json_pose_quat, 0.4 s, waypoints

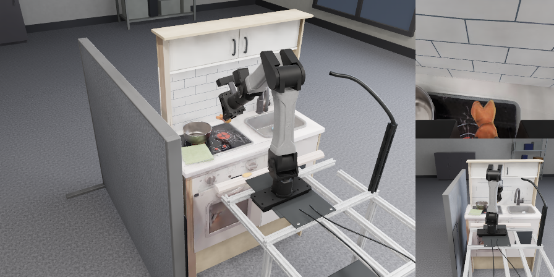R 425 -56 64, 74 9 -66, 12 -99 0, 17. Camera -691 665 801, 74 -42 -53, -49 -87 1
{"arm": {"position": [0.425, -0.056, 0.064], "rotation": [0.026, -0.910, -0.053, -0.410], "gripper": 0.017}}

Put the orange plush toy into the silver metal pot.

{"arm": {"position": [0.340, -0.004, 0.098], "rotation": [0.016, -0.943, -0.035, -0.329], "gripper": 0.011}}
